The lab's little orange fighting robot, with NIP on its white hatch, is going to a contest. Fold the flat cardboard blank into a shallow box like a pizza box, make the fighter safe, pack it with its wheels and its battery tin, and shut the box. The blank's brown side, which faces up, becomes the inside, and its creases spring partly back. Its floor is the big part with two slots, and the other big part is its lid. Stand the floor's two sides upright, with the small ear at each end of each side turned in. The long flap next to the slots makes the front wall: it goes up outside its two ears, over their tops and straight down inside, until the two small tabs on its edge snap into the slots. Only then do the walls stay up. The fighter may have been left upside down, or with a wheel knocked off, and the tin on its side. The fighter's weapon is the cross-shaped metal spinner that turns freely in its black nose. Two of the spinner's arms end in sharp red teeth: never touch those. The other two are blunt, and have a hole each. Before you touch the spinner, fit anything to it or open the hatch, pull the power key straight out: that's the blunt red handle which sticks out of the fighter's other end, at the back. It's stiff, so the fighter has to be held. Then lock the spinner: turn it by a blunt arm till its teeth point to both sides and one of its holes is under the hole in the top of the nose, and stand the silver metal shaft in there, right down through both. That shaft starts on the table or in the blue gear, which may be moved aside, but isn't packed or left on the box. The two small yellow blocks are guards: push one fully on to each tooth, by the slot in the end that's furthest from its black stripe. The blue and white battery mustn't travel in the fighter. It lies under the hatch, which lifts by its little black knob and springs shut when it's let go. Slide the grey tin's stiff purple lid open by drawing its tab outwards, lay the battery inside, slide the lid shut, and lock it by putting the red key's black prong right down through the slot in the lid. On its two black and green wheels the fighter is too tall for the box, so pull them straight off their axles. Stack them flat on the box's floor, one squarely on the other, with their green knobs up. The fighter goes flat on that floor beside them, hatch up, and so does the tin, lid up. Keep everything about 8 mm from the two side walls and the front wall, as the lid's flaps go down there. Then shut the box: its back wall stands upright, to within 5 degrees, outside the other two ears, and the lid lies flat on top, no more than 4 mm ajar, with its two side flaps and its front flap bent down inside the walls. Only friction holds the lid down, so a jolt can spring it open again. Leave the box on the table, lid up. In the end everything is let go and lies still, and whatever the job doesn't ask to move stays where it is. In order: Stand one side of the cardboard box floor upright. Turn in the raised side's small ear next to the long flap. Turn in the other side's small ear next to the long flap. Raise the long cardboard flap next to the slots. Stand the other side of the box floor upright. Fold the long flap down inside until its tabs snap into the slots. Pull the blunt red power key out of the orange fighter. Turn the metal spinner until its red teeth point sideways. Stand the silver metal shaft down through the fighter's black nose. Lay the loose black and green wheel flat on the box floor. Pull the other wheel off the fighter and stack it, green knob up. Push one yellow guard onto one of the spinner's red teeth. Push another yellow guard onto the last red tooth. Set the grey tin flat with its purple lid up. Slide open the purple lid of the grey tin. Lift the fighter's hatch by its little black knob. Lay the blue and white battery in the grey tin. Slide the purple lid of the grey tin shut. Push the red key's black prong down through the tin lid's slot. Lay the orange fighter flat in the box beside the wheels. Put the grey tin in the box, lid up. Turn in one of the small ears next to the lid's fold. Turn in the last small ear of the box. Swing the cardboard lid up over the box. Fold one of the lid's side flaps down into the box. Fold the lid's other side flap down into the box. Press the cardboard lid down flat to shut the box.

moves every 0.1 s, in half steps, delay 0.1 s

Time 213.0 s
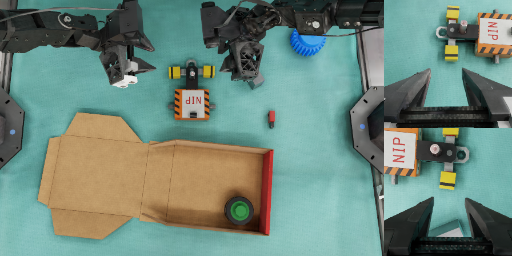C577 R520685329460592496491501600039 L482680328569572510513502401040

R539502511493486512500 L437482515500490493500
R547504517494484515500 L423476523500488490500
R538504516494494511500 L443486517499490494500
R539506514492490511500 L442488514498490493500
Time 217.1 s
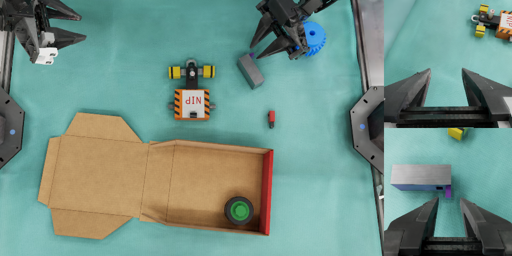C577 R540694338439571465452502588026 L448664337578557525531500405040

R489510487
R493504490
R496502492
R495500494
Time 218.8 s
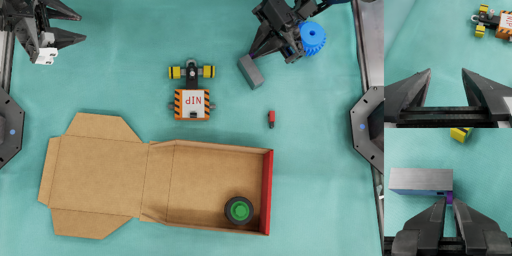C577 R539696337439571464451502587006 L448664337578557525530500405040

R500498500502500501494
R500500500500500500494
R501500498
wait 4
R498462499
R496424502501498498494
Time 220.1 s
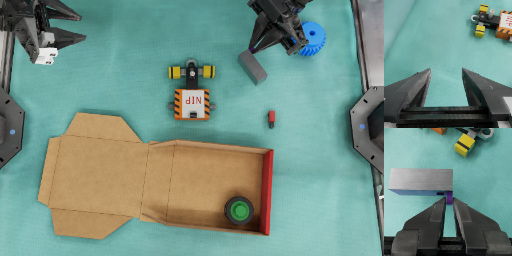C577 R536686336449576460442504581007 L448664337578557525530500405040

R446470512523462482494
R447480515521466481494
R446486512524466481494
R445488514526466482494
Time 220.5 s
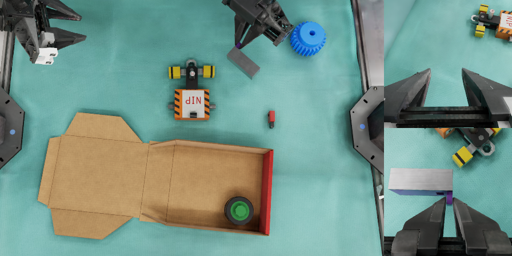C577 R529682337469587461424503565007 L448664337578557525530500405040

R445490514527466483494
R445492514529468484494
R444492516531470485494
R442492514532470487494
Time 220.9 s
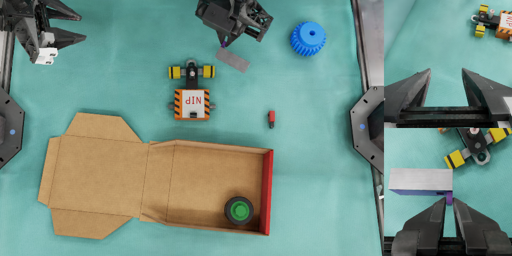C577 R521682338488595470412504548007 L448664337578557525530500405040

R442490514533470489494
R441490516534470491494
R439488515536472492494
R439488515538472493494
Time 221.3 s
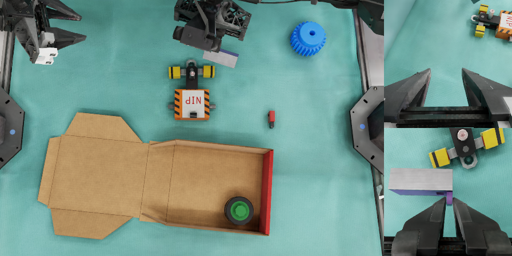C577 R512683340501599488405505531007 L448664337578557525530500405040

R438486514538474496494
R439486515540474497494
R438484516540474500494
R438484516540474502494
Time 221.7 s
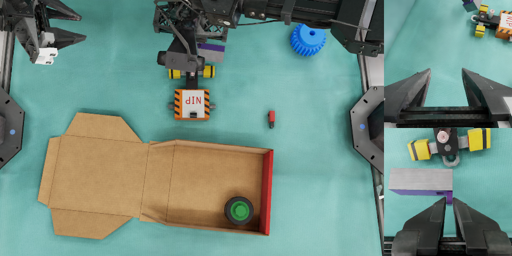C577 R503683341507599510401506514007 L448664337578557525530500405040

R437482515541474505494
R435482517542474506494
R435484514543476509494
R434488516543476509494
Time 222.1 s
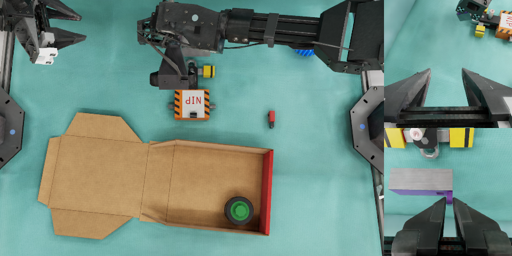C577 R495684343505594533400505499007 L448664337578557525530500405040

R434490516542474511494
R435492514542474514494
R435492514543474516494
R443496513538476516494
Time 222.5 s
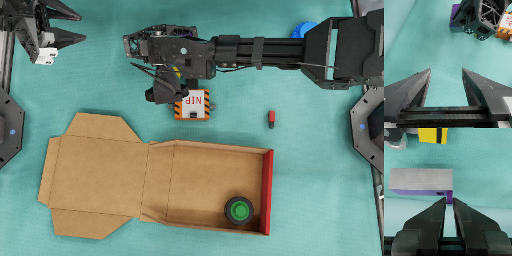C577 R486685344496585552401503487007 L448664337578557525530500405040

R460496510527482510494
R470498507518488509494
R478500509514492508494
R478500506512492507494
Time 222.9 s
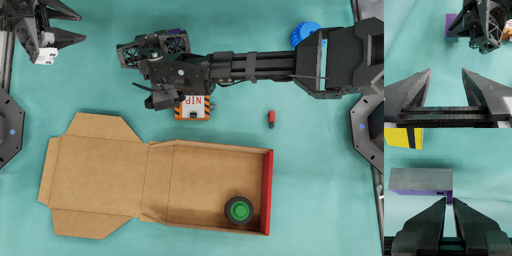C577 R479688346485574565403501476007 L448664337578557525530500405040

R482494507509494504494
R488494503505496504494
R490496503
R489498504504500505494
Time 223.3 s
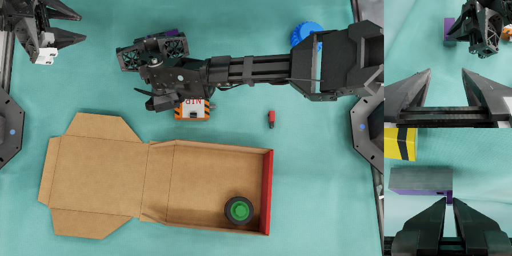C577 R478690346483572567404501474007 L448664337578557525530500405040

R489498504504500505494
R490498503
R492498504
R492498504
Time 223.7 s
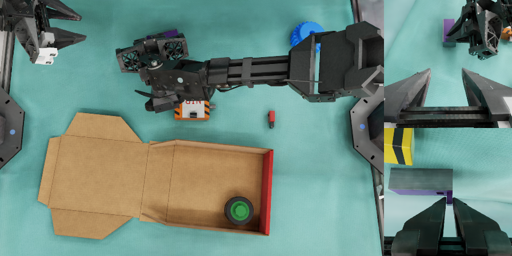C577 R478691346482571568404501473007 L448664337578557525530500405040

R494498505
R492496504
R492496504
R495498504
R495498504
R492496504
R495498504
R495498504
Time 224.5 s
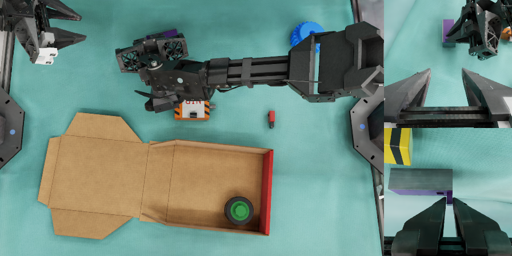C577 R477691346482571568404501473007 L448664337578557525530500405040

R496498502
R499470492500500503540
R502440484499502502540
R503428482500500503536
R502422487492512511516
R505432494484524518500
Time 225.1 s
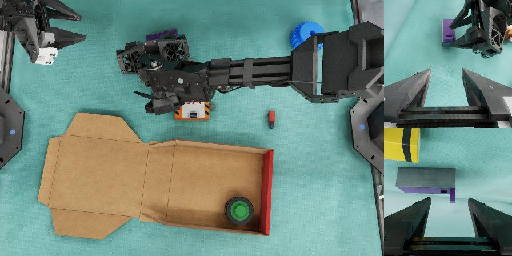C577 R479689344484573567403501476049 L448664337578557525530500405040

R506444505480532520500
R504448511479536522500
R506452519478538523500
R508456523476540522500
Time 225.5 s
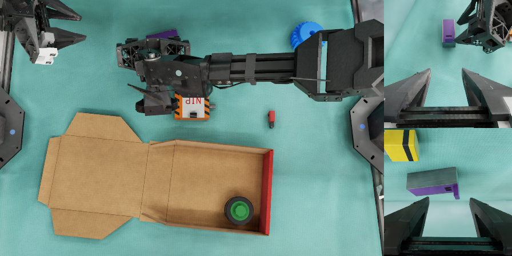C577 R481687341491580559400493494051 L448664337578557525530500405040

R509460524476540522500
R509462522476538522500
R509464522477538521500
R507462520477538521500
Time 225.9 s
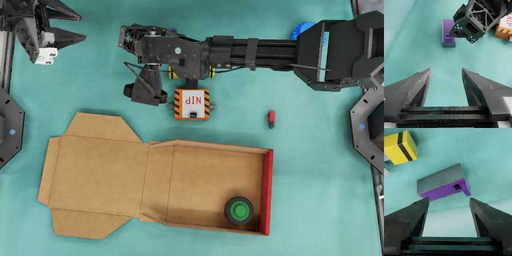C577 R484687343496588548403486519051 L448664337578557525530500405040

R506462519478538523500
R507464518478538523500
R507460520478538523500
R507456520476538522500
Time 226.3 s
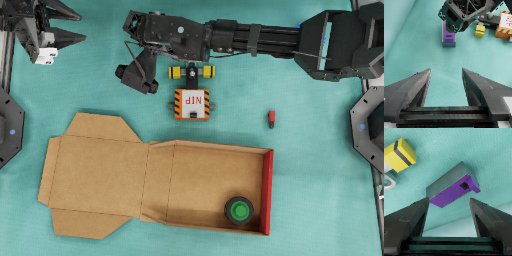C577 R487688344498594535411483543051 L448664337578557525530500405040

R507454520478538523500
R506454519478538523500
R506454519478538523500
R509462519476538522500
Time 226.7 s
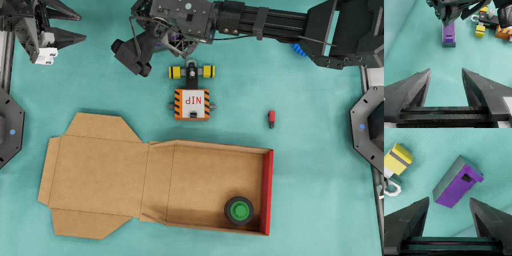C577 R489688345496598521425484564051 L448664337578557525530500405040

R508462516480534520500 L525518506
R505462516484530518500 L551532512
R503462512485526517500 L567544514
R501460513491518516500 L553530512
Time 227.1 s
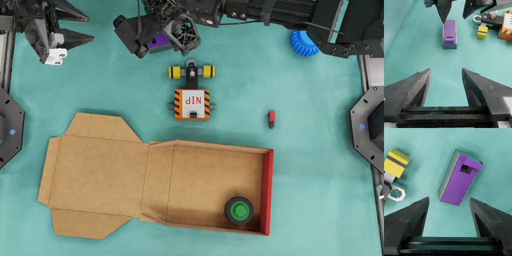C577 R491688346492599509441488580051 L453668338578557525531500405040

R502462514489520514500 L553530516
R502460514488522516500 L556530519
R504462515488522516500 L558532516
R499460514492518514500 L543520509
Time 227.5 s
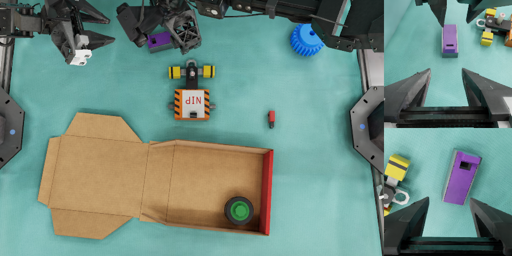C577 R492688346489599502451493587051 L462674341578558525531500405040

R501460513496514512500 L536516509
R499460512496512512500 L533514509
R500460510496512512500 L532512507
R499460514496512512500 L529508504
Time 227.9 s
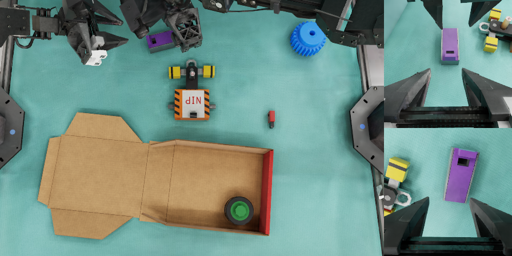C577 R493688346486599498457496590051 L467678343578558526532499405040

R499462514497510510500 L525506503
R499462514498510509500 L523504502
R498462513500508510500 L520504503
R499462512500508510500 L519502501
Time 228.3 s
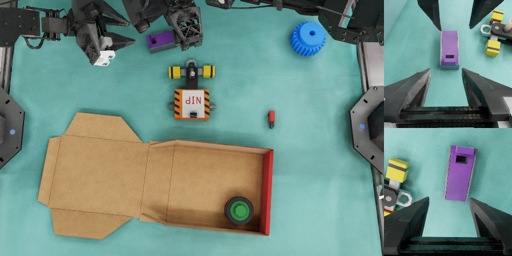C577 R493688346484599496461498592051 L470680343577558526532499405040

R502462514493516512500 L514498501
R503462517488524516500 L511496498
R503462517492520514500 L508496499
R500462517497510510500 L507496498504504498500
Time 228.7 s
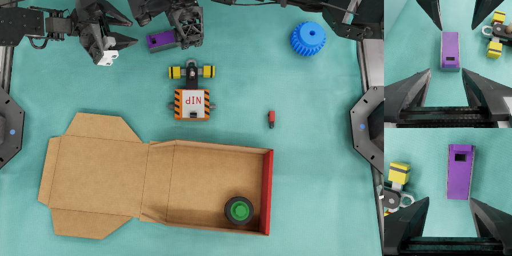C577 R494688347481598492470502595051 L472681344577558526532499405040

R497462510501504508500 L508492496504504498500
R496462509502502507500 L508492496
R494462508504502508500 L507494498
R496462509502502507500 L506496499
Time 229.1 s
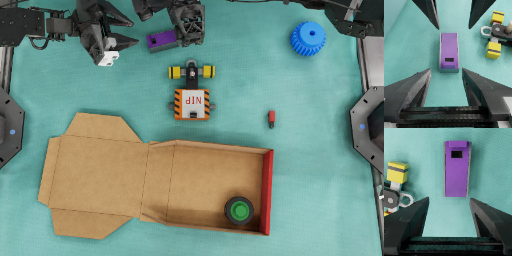C577 R494688347480597491472503596051 L472681344578557525531499405040

R495470506502502507500 L502496501
R498484506 L502496501
R498490506
R500496503
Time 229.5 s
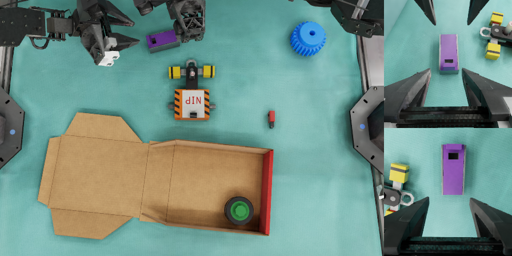C577 R494684348477597492472501596051 L473681344578557525531500405040

hold
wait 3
R496522502 L510518500
R494540501 L519532501
R497552500 L520544500
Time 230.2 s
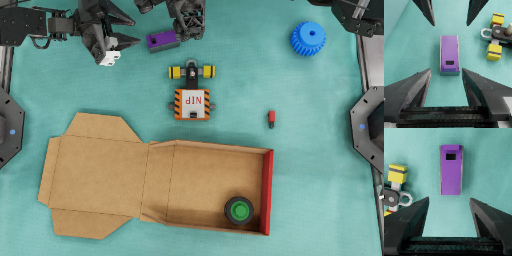C577 R493684349475597493473500596051 L474682344578556526530501405040

R501562496 L518540499
R505560496498496493500 L513530499497496500500
R504554495498496493500 L512524501
R505550494496496495500 L509520502
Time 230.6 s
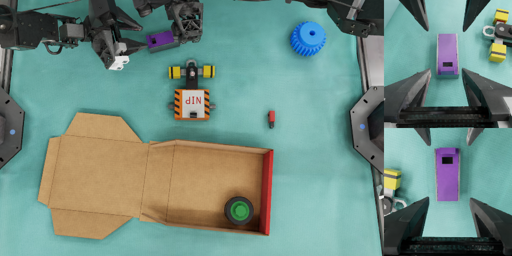C577 R492688349474596494474499596051 L477687344578556526531500405040

R502548494496498495500 L509518502
R502548494498498496500 L507518500
R503550492498498493500 L507518500
R503548492498498493500 L507518500
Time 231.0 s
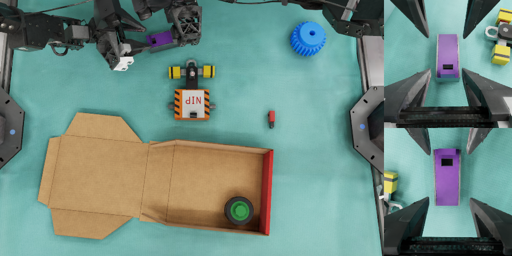C577 R491691349474596493473499596051 L479689345578556526532500405040

R504542491498498493500 L506514499
R503534492 L503508500
R503530492 L498506499
R503528492 L498506499
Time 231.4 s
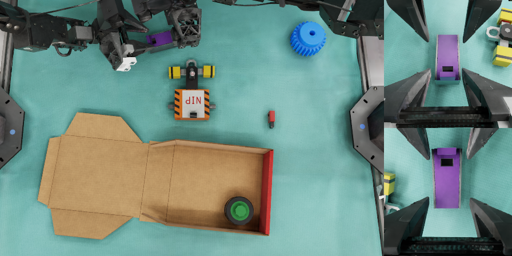C577 R492693349474596493474500596051 L480690345578556526532500405040

R503530492498496496500 L498506496
R503530492498496496500 L497506498
R502522491 L497506498
R500512493 L498504499
R501506496
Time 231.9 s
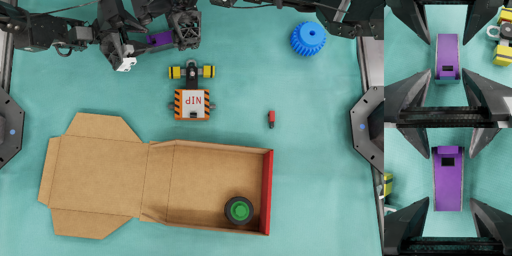C577 R492696349476597492473501596051 L480691345578557526532500405040

R499502494
hold
R500502497500500500460 L498500499500500500460
R501502498500500500460 L498500499500500500460
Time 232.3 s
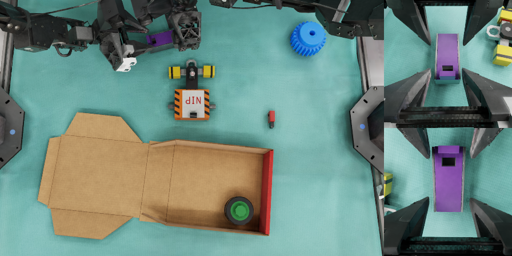C577 R492697349476597492473501596044 L480691345578557526532500405032

R500502497500500500462 L498500499500500500475
R500500497500500500465 L498500499500500500481
R501502498500500500465 L498500499500500500481
R500500497500500500465 L498502499500500500481
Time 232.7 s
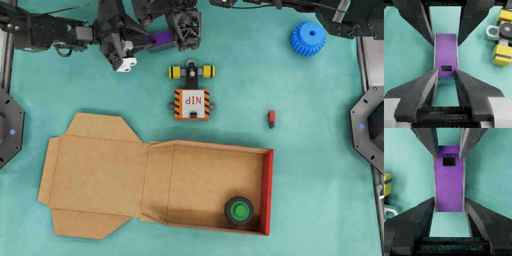C577 R492697349476597492473501596036 L480691345578557526532500405019

hold
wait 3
L485502497
L472502491
L458500489
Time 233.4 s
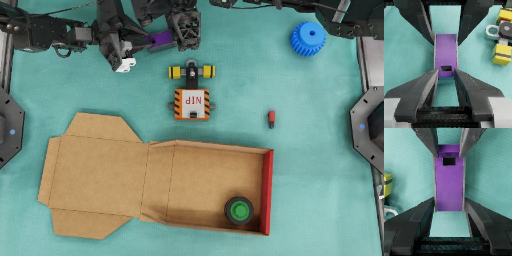C577 R492697349476597492473501596036 L479691344579556526532500405019

L455500487
L469500492
L473500493
L470502493
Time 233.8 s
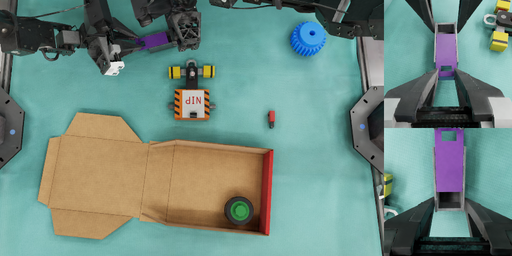C577 R492697349475597492473501596036 L473691343579556526532500405019

L470502493
L480500497
L482500497
L480500497
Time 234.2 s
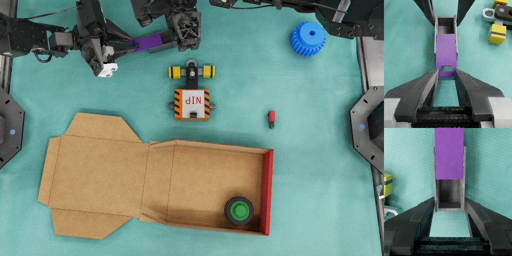C577 R492697349475597492473501596036 L470691342579556526531500405019

L480500497
L478500496
L478502496
L484500498
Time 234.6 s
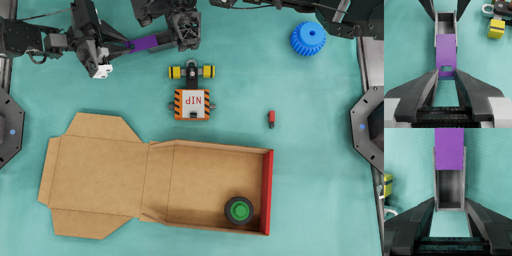C577 R492697349475597492473501596036 L467691341579556526531500405019

L490502500
R503500502 L492500504
R503500502 L493500502
R503500502 L493500502
R503500502 L493500502
R503500502 L492502504
R505500504 L492502504
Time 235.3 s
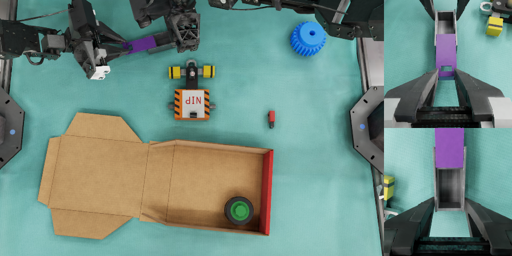C577 R491697348475597492473501596036 L466691340579556526531500405019

R505500504 L495502504
R506502505 L496502505
R505500504 L495502504
R505500504500500497517 L496500505500498503517
R505500504500500497517 L496500505500498503517
R506500505500500497514 L496500505500498500514
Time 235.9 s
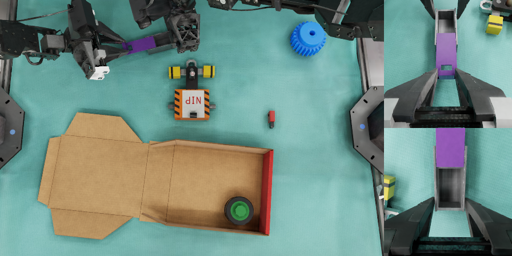C577 R492697348476597492472501596043 L465692340578557526531500405028

R499500504 L504498498
R498500506 L507496498
R498500506 L504500498
R498500506 L505500496
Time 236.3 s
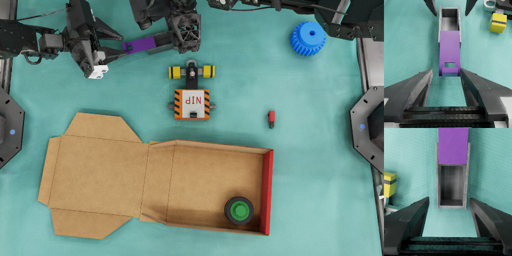C577 R492697347477597492472502596051 L465691341578557527532501405035

R502460504 L483462483499502502500
R509420502500500503500 L463422470499502504500
R511416486500484503500 L455418460502504511500
R507422473499472504500 L456436455504504518500
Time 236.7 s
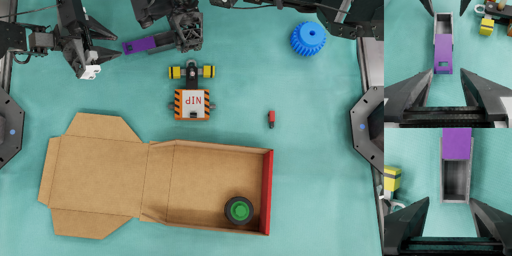C577 R494694347479597490470503595051 L461683337578558525531499405035

R505450469498474503500 L468464462504504518500
R506464458496468502500 L477470461505506516500
R509468444495460504500 L475470459503506517500
R509470430495456504500 L477468461505506516500
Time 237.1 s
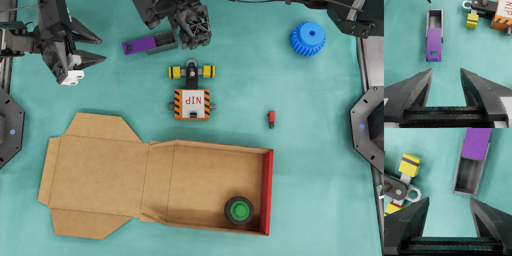C577 R496688343481597484454505588051 L456675329573565524531501405035

R507470426492454504500 L477470463507506518500
R509470424492454504500 L485474464508508516500
R510472426491454506500 L491476466508508516500
R512472427491454506500 L505482466510510517500
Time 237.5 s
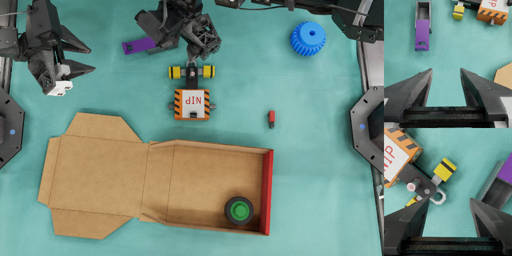C577 R498686333486596475431508572051 L452670321567571522530501405035

R512472427490454507500 L518484469510510517500
R512474427490454507500 L532486464510510517500
R513474428490454507500 L541486458509510519500
R510474433490460507500 L550486450509512522500
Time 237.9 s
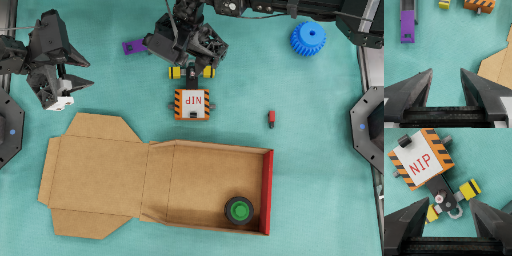C577 R501685323491594466413509549051 L453669312559578520527503404035

R510476440490464510500 L554484443509512524500
R509478447491470508500 L553486445508512523500
R509478454492474507500 L554486443506510522500
R508478456492474507500 L556488442503508522500
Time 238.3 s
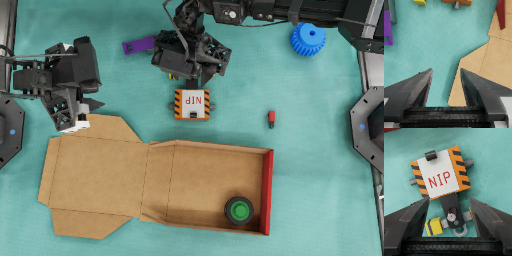C577 R502684315494591460405508532051 L458668302548586518522508403035

R509480457492474507500 L559486434503508522500
R507482463494482505500 L548488451502506514500
R506482465495484504500 L547488450502506514500
R506480462495482504500 L553488445500504517500
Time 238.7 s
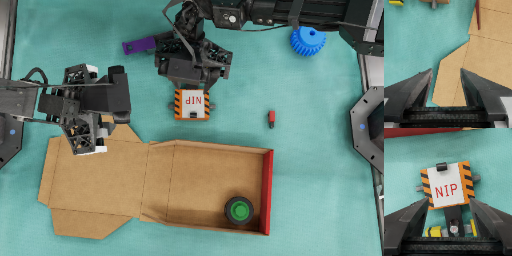C577 R503683310497589455402506518051 L465667291534592517516512402035

R508480459494480505500 L558486431500506520500
R506480465495486504500 L546490447499504514500
R506482465494486505500 L554498453499504512500
R508482466494482505500 L568506455499502512500
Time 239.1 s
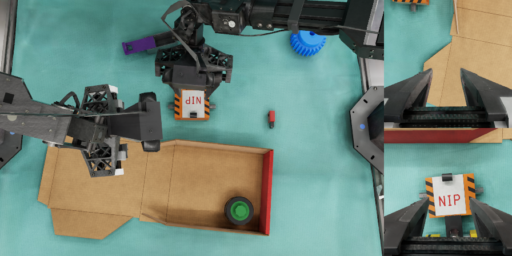C577 R504682306499588453401504509051 L471667281522596516511514402035

R507480463494480505500 L575510449499504514500
R508484469495486504500 L556506462500504507500
R505484476498492503500 L560510470500504507500
R503484485 L571516471500504507500
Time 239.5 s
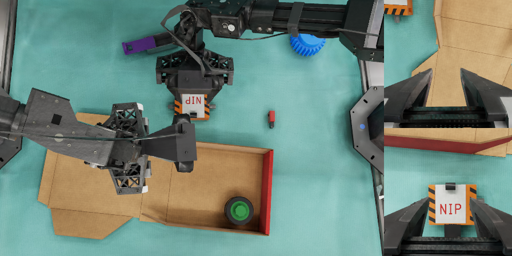C577 R505682303501587450400502501051 L480670274513598515508514401035

R502484487 L581522468498504509500
R502486487 L561514478
R502486487 L559510477500502503500
R501488488 L562510476500502503500
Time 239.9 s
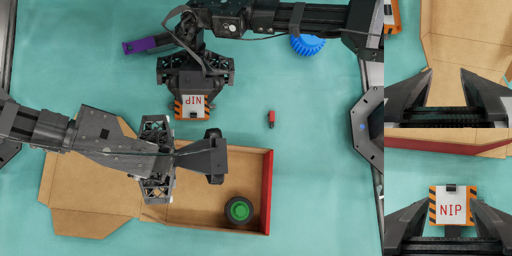C577 R505681303501587450400502501051 L489674270506599515506515401035

R500492493 L561512475
R501498496 L550506480500504500500
L545502483
L541498485500502497500
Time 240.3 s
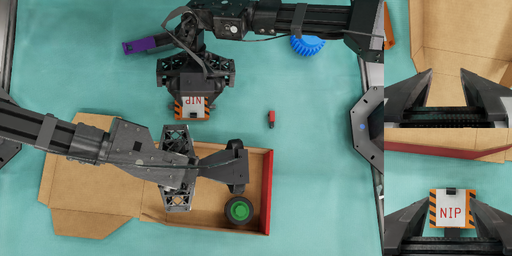C577 R505680301501587450400501500051 L496678267501599515505515401035

L537498487500502497500
L534496488
L531494488498502496500
L531494488
